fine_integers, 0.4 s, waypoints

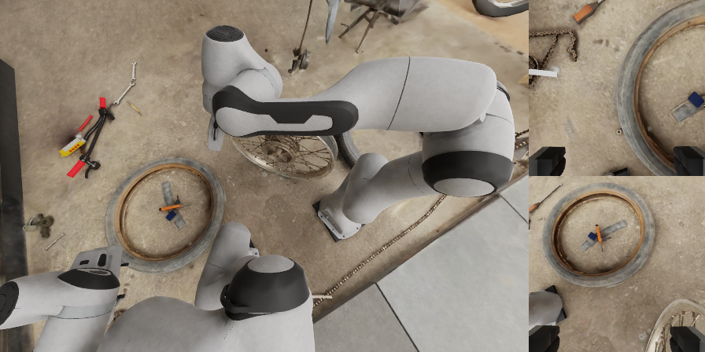R 352 101 459, 1 28 -96, 86 -49 -13, 77. L 112 564 302, -2 -3 -100, 94 -35 0, 78. Camera -20 132 961, 33 -16 -93, -47 -88 -1
35206,10136,45875,-25120,-14374,-2221,7719,11188,56442,30165,25725,17801,-427,7800

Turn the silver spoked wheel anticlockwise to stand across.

31903,-10812,50587,-29235,-10971,-200,7797,11176,56443,30178,25715,17807,-423,7800
